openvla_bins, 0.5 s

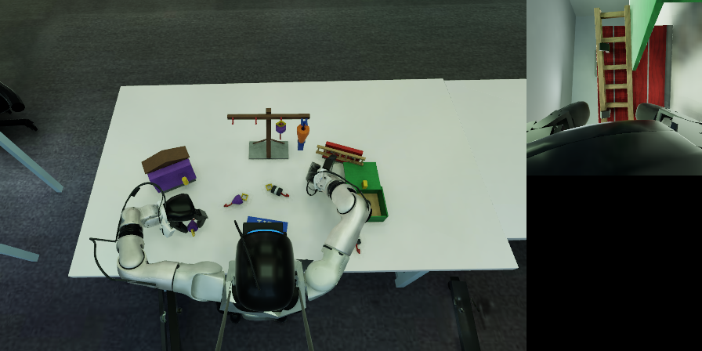R 237 -49 1074, 55 -74 39, 1 47 88, 44, tips -30 59 130, -31 112 124, -56 44 53. L -223 164 977, 19 74 65, 95 -29 5, 30, tips 24 64 122, 29 105 124, 53 41 49. Camera 995, -2 -48 -88

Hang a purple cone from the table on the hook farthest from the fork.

128 128 128 128 128 128 129 128 128 128 128 128 128 128 128 128 143 106 121 102 132 60 42 128 128 128 128 128 128 128 128 128
